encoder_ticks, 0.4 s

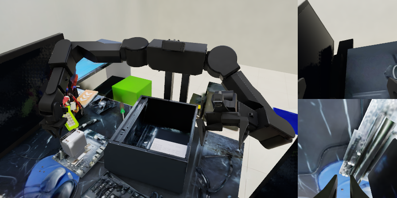R joints -80 77 103 -94 91 10 -62, 484 -471 94, 8 0 -100, -14 99 -1, 15. L joints 39 -43 -38 136 11 36 -81, 539 217 333, 96 -2 -28, -10 -95 -29, 99. Torso joints 40. Base. Camera 959 139 744, -78 -26 -56, -31 95 0
1143,2928,3218,974,3082,2157,1339,15,2496,1558,1612,3595,2179,2453,1130,99,40,0,0,2048

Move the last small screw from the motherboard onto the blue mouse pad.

1159,2970,3218,838,3010,2407,1373,15,2496,1558,1612,3595,2179,2453,1130,99,40,0,0,2048
